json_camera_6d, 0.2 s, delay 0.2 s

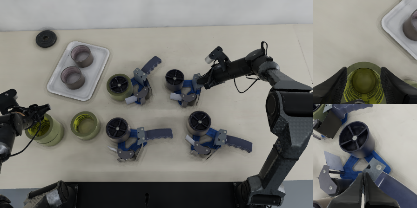R 172 -91 865, -64 18 75, 57 -54 62, 2. L -422 40 758, -25 -7 97, 86 -46 19, 51. Camera 850, -1 -38 -93
{"right": {"position": [0.172, -0.091, 0.865], "rotation": [-0.517, -0.823, -0.237, 0.572, -0.538, 0.619], "gripper": 0.002}, "left": {"position": [-0.422, 0.040, 0.758], "rotation": [-0.435, -0.883, -0.177, 0.865, -0.464, 0.192], "gripper": 0.051}}

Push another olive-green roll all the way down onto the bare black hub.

{"right": {"position": [0.173, -0.084, 0.871], "rotation": [-0.529, -0.822, -0.212, 0.577, -0.531, 0.620], "gripper": 0.002}, "left": {"position": [-0.441, 0.094, 0.736], "rotation": [-0.500, -0.847, -0.180, 0.820, -0.530, 0.213], "gripper": 0.044}}
